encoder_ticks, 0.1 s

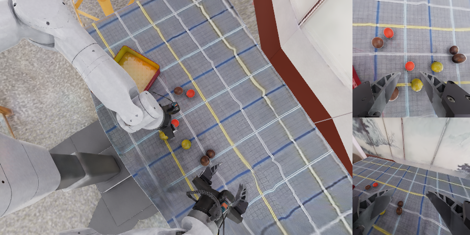R joints -91 -82 117 -119 -25 52 61, 465 -296 246, 80 24 -56, 28 -96 0, 79. L joints 21 -75 13 -86 -138 6 64, 414 -48 74, 29 -8 -95, -2 -100 8, 45. Camera 360 -189 878, 10 17 -98, 86 -51 0
1013,1110,3380,693,1762,2637,2747,79,2284,1198,2194,1066,476,2113,2780,45

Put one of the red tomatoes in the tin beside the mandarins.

1013,1110,3380,693,1762,2637,2747,79,2289,1192,2200,1082,481,2116,2770,46
